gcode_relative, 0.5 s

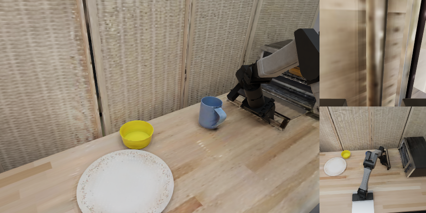R 345 -284 18, -2 -56 -83, 2 -83 56, 18. Camera -2 468 497, 71 -48 -52, -55 -84 2

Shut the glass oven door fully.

G91 G1 X0.3 Y-5.9 Z33.4 A-4.8 B0.3 C-0.2 S32.9
